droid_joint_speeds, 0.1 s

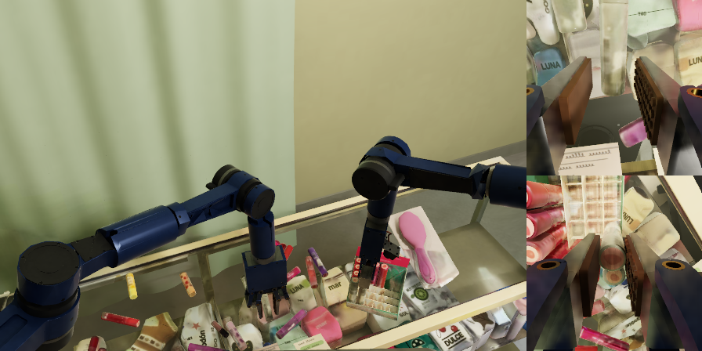R joints 2 67 -67 -78 -76 -13, 514 -183 103, -2 1 -100, -94 34 2, 16. L joints 3 100 -21 78 -74 125, 494 26 27, 1 -3 -100, 19 -98 4, 27. Camera -120 30 936, 76 0 -65, -1 -100 -2

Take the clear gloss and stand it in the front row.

[-0.02, 0.01, 0.00, -0.02, 0.02, 0.00, 0.88, 0.02, 0.02, 0.04, 0.00, 0.01, 0.02, 0.63]
